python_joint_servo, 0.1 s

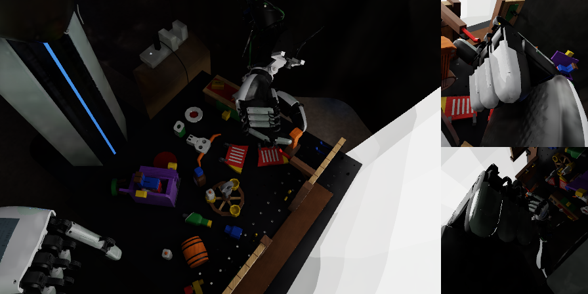R joints -7 -20 55 -79 29 6, 425 -278 214, 8 56 -82, -82 -43 -38, 95, tips 34 132 70, 35 10 80, 24 75 5, 40 72 -8, 55 71 -20. L joints 42 -69 91 -122 63 -66, 561 128 141, 94 -17 -30, -20 -98 -8, 22, tips 19 -95 79, 18 -47 82, 14 -73 18, 31 -74 7, 48 -74 -3. Camera 628 -214 665, -28 38 -88, 80 59 0
right.servo_j([-0.123, -0.349, 0.957, -1.377, 0.504, 0.098])
right.gripper.move(0.095)
right.move_thumb(0.034, 0.132, 0.070)
right.move_index(0.035, 0.010, 0.080)
right.move_middle(0.024, 0.075, 0.005)
right.move_ring(0.040, 0.072, -0.008)
right.move_little(0.055, 0.071, -0.020)
left.servo_j([0.728, -1.200, 1.589, -2.127, 1.102, -1.153])
left.gripper.move(0.022)
left.move_thumb(0.019, -0.095, 0.079)
left.move_index(0.018, -0.047, 0.082)
left.move_middle(0.014, -0.073, 0.018)
left.move_ring(0.031, -0.074, 0.007)
left.move_little(0.048, -0.074, -0.003)

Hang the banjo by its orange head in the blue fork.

left.servo_j([0.741, -1.218, 1.621, -2.177, 1.103, -1.166])
left.gripper.move(0.000)
